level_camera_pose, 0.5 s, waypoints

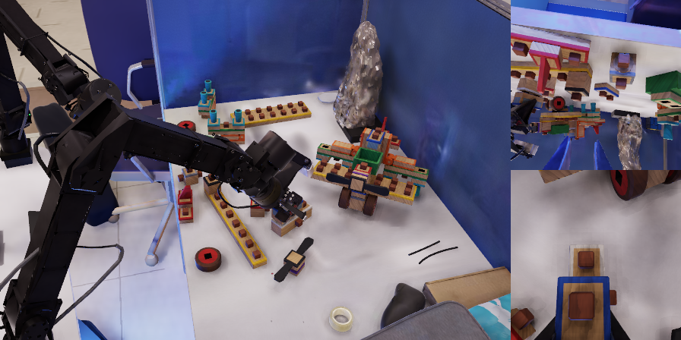R 68 685 725, 44 80 40, 68 -1 -74, 31. L -212 621 828, 72 69 9, -25 13 96, 20. Camera 740, 0 63 78, 100 0 0
R517671431544580540568499426031 L447655457572569509475513596020

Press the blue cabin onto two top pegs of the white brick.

R518671432545579541568500427000
